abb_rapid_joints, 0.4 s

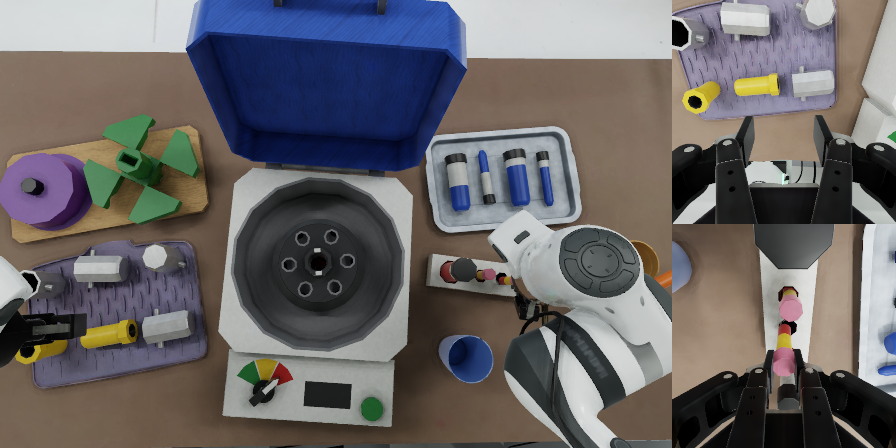R joints 67 -10 -52 -133 -22 121 -53, 464 -324 104, -3 -20 -98, 99 -13 0, 21. L joints 10 -30 -16 -129 -8 101 -4, 400 359 272, -1 0 -100, 7 -100 0, 51. Camera 444 9 851, 16 -2 -99, 0 -100 2
T_ROB_R: MoveAbsJ [67.5,-9.6,-52.3,-133.2,-21.9,121.0,-53.4], vmax, fine, tool0;
T_ROB_R: g_MoveTo 21.0;
T_ROB_L: MoveAbsJ [9.6,-30.3,-16.3,-129.3,-8.1,100.6,-4.0], vmax, fine, tool0;
T_ROB_L: g_MoveTo 51.0;

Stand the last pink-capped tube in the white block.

T_ROB_R: MoveAbsJ [67.9,-6.9,-53.9,-134.5,-20.1,125.6,-54.3], vmax, fine, tool0;
T_ROB_R: g_MoveTo 0.0;
